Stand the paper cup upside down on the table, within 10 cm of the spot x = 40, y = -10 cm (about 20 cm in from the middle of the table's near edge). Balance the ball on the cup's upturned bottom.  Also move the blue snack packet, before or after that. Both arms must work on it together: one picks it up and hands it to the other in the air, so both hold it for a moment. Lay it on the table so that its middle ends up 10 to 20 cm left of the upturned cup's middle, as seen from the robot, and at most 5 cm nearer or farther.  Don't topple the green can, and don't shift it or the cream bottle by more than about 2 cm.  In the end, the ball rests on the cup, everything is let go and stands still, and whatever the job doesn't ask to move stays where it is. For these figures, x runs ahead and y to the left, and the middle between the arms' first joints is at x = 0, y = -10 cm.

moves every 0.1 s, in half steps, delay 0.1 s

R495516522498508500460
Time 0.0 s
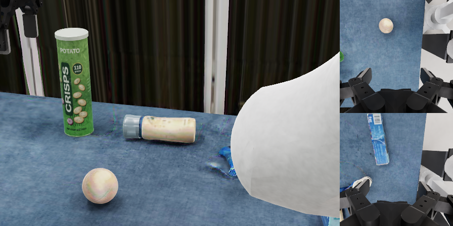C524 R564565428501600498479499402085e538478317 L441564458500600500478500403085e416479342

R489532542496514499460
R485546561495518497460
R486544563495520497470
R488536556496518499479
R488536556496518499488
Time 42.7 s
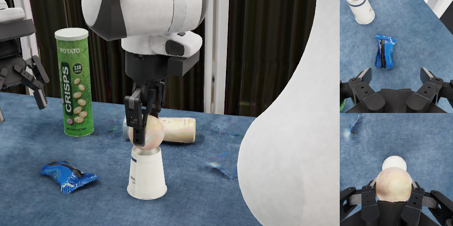C524 R489610471497600500466499406051e531480383 L430608489534588467431500428085e428481414

R501510504
R501504504
hold
hold
R500498502502500498534
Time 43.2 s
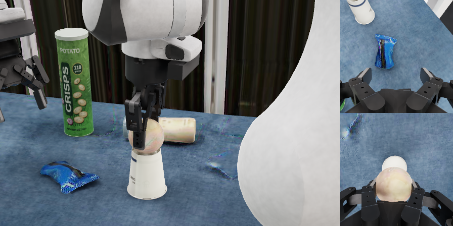C524 R489611472497600500466499406051e531481384 L430608489534588467431500428085e428481414

R500498502502502498534
R500498500500502500534
R498498500500500500527
R498498500500500500518
R500498500500500500509
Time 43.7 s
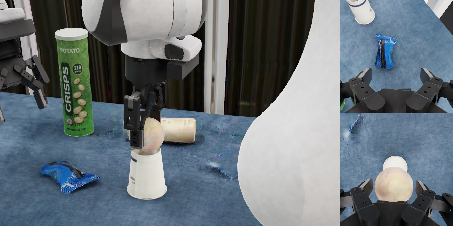C524 R489611472497600501465500406084e532480383 L430608489534588467431500428085e428481414

R500472500
R500446500
R502410498
R501396496
R508412492498498498500
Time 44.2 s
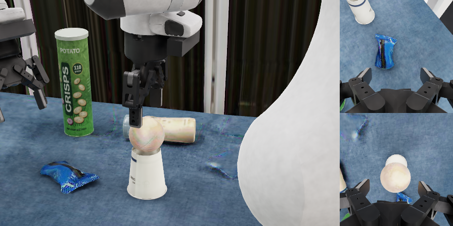C524 R489596472497600502465501406085e533477377 L430608489534588467431500428085e428481414

R514434489497496497500
R510474491
R502494498
R498504500
hold
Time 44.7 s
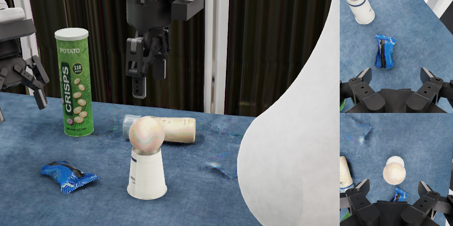C524 R491588471499600500467500406085e536475371 L430608489534588467431500428085e428481414

hold
hold
hold
hold
hold
